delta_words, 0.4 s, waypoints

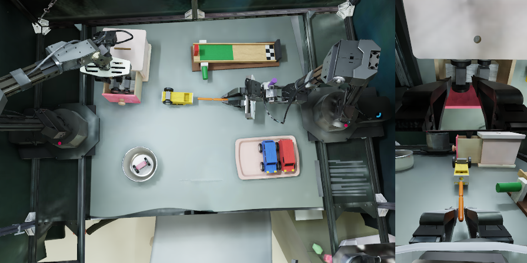R 96 993 296, -94 34 4, 4 -1 100, 7. L -284 929 341, 1 100 0, 100 -1 -4, 29. Camera 1029, 0 98 18, 100 0 0

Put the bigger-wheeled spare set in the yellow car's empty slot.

R right 0 tipaway 0 close 7 L down 16 tipaway 0 close 1
